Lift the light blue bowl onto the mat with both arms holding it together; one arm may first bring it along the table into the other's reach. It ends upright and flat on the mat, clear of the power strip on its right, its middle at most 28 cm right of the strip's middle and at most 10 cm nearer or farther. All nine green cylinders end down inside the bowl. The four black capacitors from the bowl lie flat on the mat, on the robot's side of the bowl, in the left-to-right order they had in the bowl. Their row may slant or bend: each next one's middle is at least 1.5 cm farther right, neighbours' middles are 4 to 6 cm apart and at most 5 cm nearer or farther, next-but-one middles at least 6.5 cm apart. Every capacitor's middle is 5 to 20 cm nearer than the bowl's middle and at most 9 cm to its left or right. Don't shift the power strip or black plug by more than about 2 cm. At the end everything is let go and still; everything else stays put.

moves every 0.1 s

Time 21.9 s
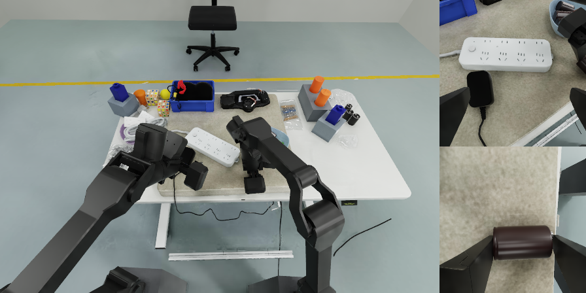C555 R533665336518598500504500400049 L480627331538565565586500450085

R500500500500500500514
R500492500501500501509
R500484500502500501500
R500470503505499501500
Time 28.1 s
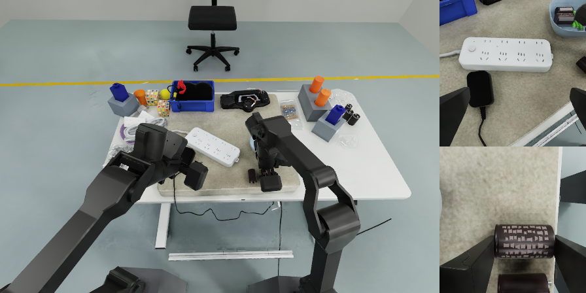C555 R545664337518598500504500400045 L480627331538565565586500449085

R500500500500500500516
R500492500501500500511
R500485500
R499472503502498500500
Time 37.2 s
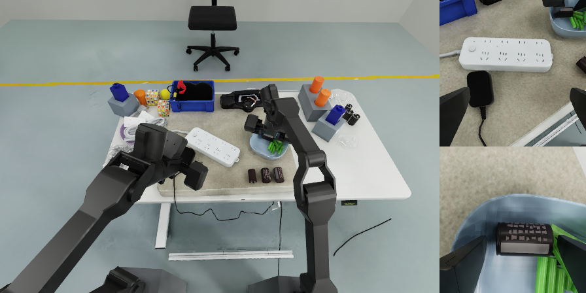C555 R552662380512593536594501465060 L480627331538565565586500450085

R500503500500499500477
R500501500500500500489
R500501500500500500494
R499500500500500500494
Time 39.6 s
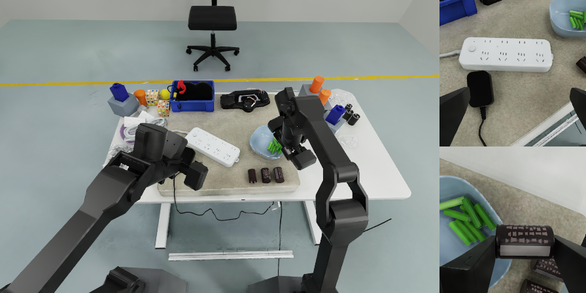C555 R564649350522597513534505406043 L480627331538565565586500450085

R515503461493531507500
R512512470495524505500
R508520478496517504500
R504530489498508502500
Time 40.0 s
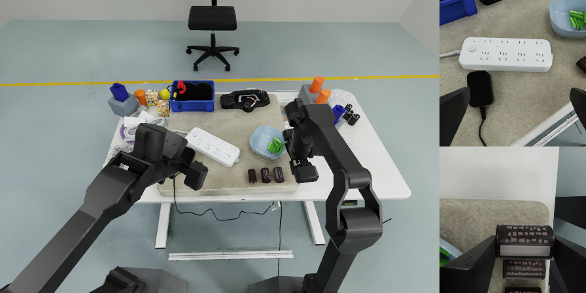C555 R568654339519598500505500400043 L480627331538565565586500450085

R501534496
R500527500
R500517500
R500507500
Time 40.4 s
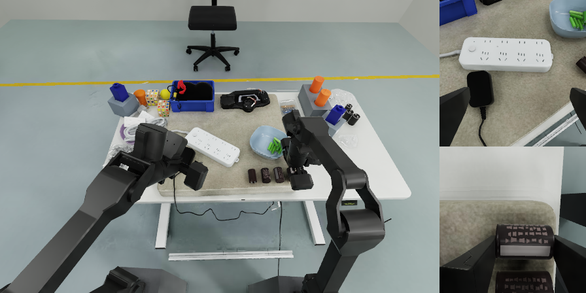C555 R568664338518598500503500400043 L480627331538565565586500450085

R500503499
hold
hold
R500499500500500500518
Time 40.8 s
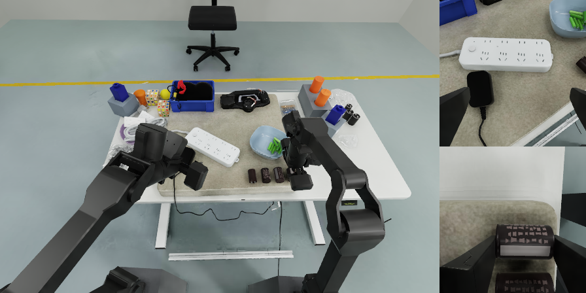C555 R568664338518598500503500400046 L480627331538565565586500450085

R500499500500500500518
R500493500500500500512
R499485499
R499471499501497499524
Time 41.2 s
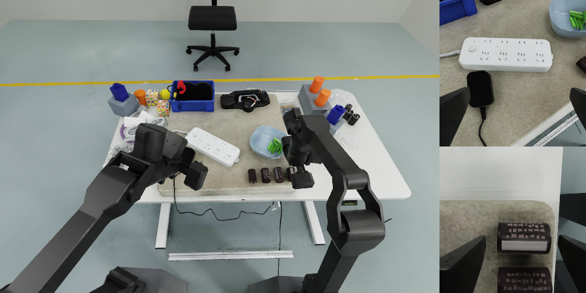C555 R568661338518598501503500400062 L480627331538565565586500450085

R498460498501495498524
R493463495504483495513
R488472493507472492500
R484478492510463489500
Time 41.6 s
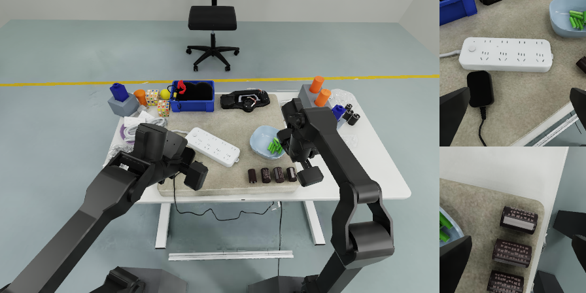C555 R565646336523596514532506405086 L480627331538565565586500450085

R482480491510460488500
R482480491511458487500
R481479491511458488500
R481479491511458488500
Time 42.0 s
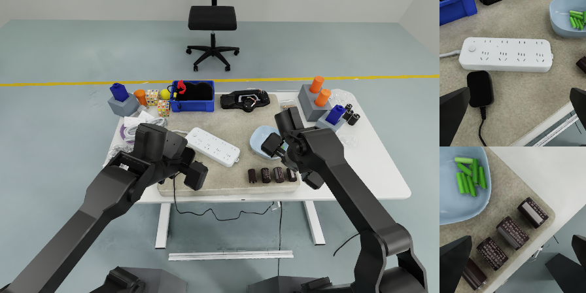C555 R557638333522588542580509440086 L480627331538565565586500450085

R480480490511458487500
R482482491510462488500
R483484491509466490500
R489489494506477494500
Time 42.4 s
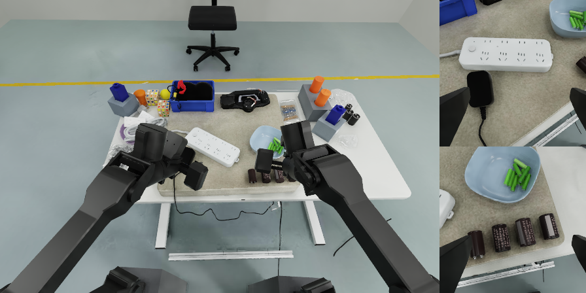C555 R551631330507579561599501487086 L480627331538565565586500450085

R493493496504486496500
R497498498501494498500
hold
hold
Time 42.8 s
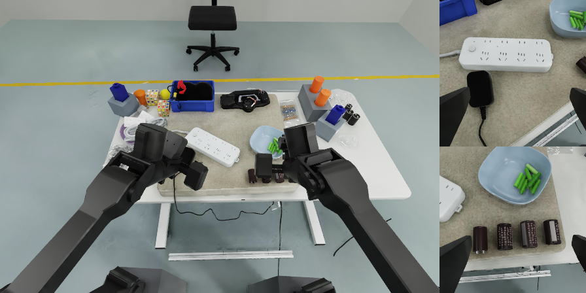C555 R549630329503578563600498496086 L480627331538565565586500450085

hold
hold
hold
hold
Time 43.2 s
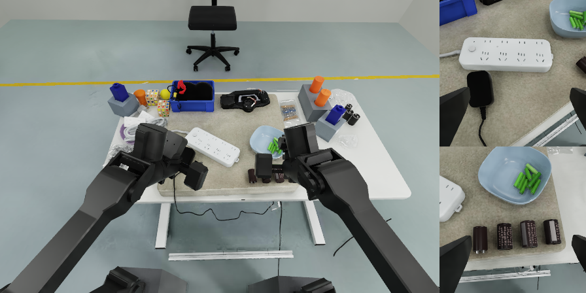C555 R549630329503578563600498496086 L480627331538565565586500450085

hold
hold
hold
hold
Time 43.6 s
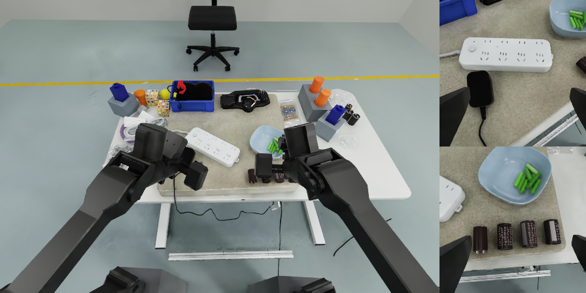C555 R549630329503578563600499496086 L480627331538565565586500450085

hold
hold
hold
hold
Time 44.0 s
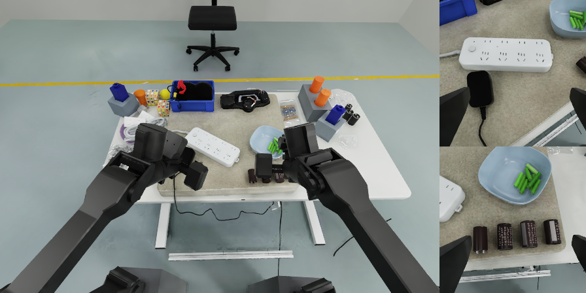C555 R549630329503578562600498496086 L480627331538565565586500450085

done
